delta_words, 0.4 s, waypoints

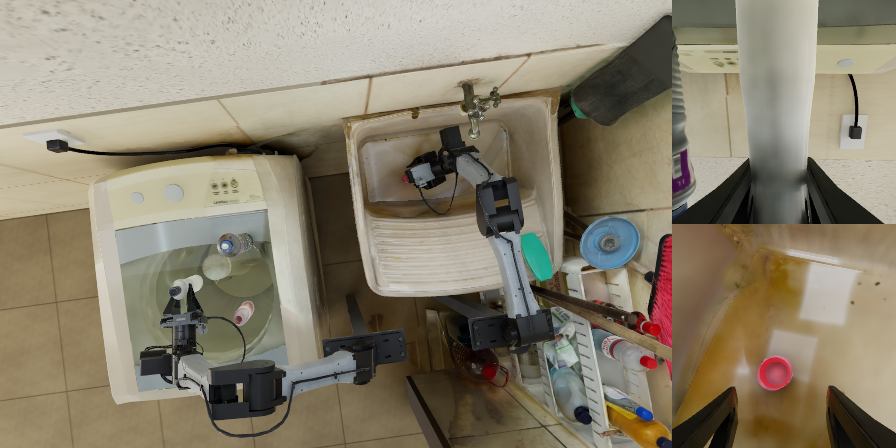R 257 1490 212, -59 80 -12, -39 -16 91, 59. L -379 1177 -124, -9 21 97, -100 2 -10, 33. Camera 1379, 0 100 4, 100 0 0

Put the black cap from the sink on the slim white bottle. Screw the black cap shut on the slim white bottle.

R right 2 down 1 near 3 tipnear 1 open 1 L away 1 tipaway 1 close 33
